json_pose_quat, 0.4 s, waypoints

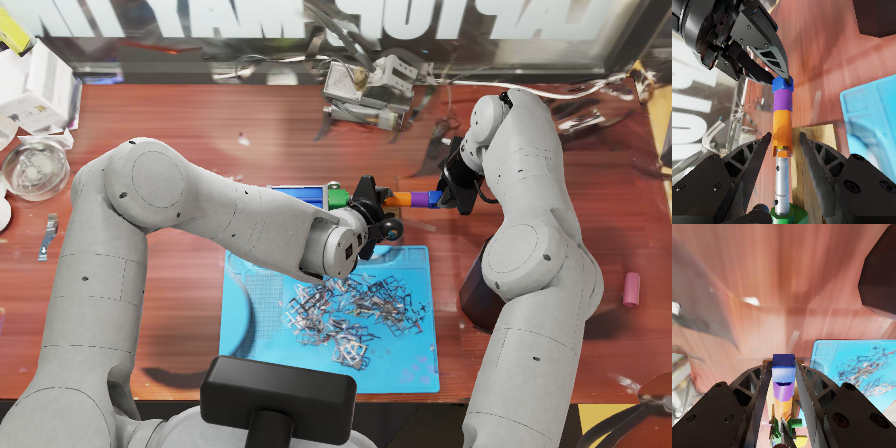R 554 -161 82, -6 27 -96, -98 -19 1, 26. L 522 -72 96, 68 -38 -63, -71 -13 -70, 41. Camera 0 -62 1121, 41 7 -91, 17 -98 0
{"right": {"position": [0.554, -0.161, 0.082], "rotation": [0.087, -0.763, 0.631, 0.111], "gripper": 0.026}, "left": {"position": [0.522, -0.072, 0.096], "rotation": [0.128, -0.626, 0.649, -0.413], "gripper": 0.041}}

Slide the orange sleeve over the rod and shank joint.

{"right": {"rotation": [0.088, -0.762, 0.631, 0.110], "gripper": 0.000}, "left": {"position": [0.525, -0.073, 0.093], "gripper": 0.037}}
